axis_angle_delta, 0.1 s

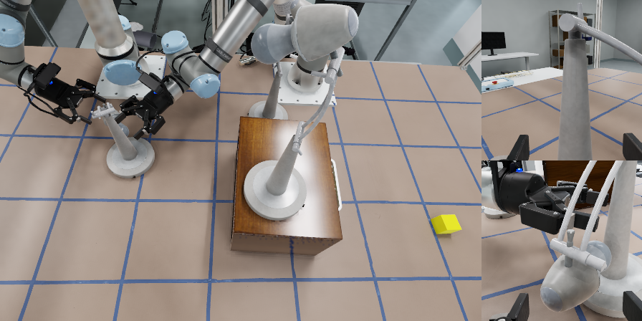R 288 -391 114, 24 87 -42, 95 -29 -6, 88. L 381 -280 144, 76 -63 -14, -64 -77 0, 87. Camera 869 26 825, -50 6 -87, 1 100 7

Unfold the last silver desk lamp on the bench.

right position: 0.3 1.3 -0.5; rotation: -0.55 -0.30 0.78 0.2; gripper: 8.8
left position: 0.8 -0.7 -0.1; rotation: 1.00 0.01 0.01 0.2; gripper: 6.1
